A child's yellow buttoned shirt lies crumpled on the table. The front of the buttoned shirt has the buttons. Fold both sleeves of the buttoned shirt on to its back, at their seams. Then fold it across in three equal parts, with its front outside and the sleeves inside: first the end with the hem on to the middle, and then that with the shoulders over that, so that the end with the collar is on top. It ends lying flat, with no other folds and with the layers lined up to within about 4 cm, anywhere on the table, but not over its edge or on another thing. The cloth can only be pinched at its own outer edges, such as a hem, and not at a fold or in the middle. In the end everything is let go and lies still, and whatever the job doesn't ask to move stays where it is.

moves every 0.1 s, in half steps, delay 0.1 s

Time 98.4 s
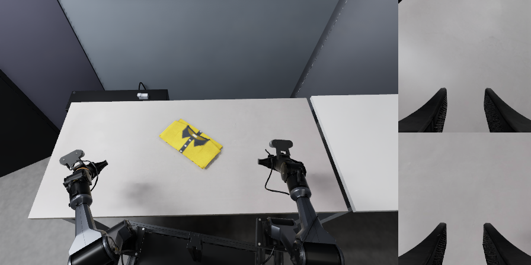C557 R576714352505579561600500492036 L383713339465579551582500557036

R508496506
R506496506
R504498504
R502500504
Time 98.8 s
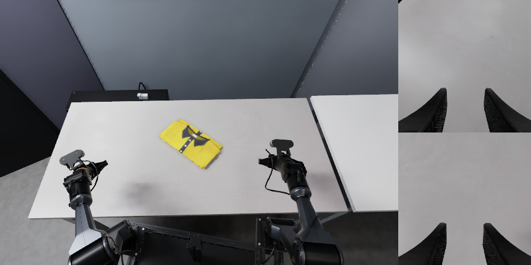C557 R577713352506578562600499491036 L383713339465579551582500557036

hold
hold
hold
hold
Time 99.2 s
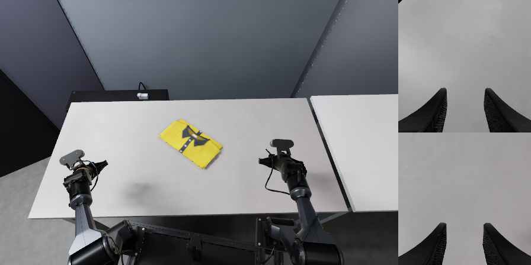C557 R577713353506578562600499491036 L383713339465579551582500557036

hold
hold
hold
hold
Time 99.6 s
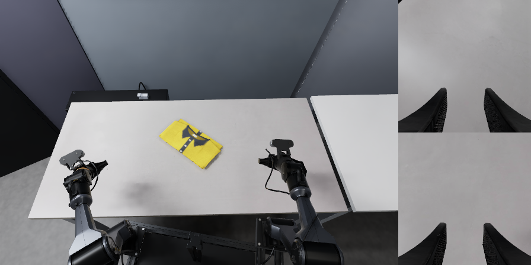C557 R577714353506578562600499491036 L383713339465579551582500557036

hold
hold
hold
hold
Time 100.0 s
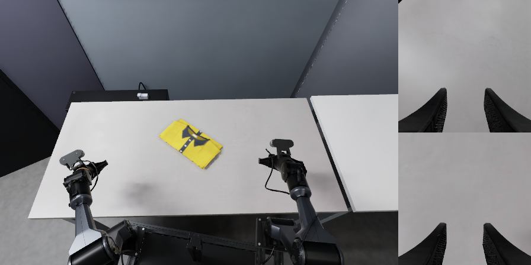C557 R577713353506578562600499491036 L383713339465579551582500557036

hold
hold
hold
hold
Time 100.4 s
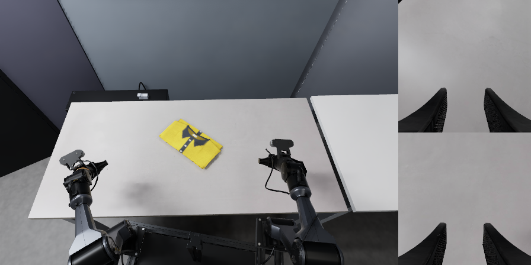C557 R577713353506578562600499491036 L383713339465579551582500557036

done
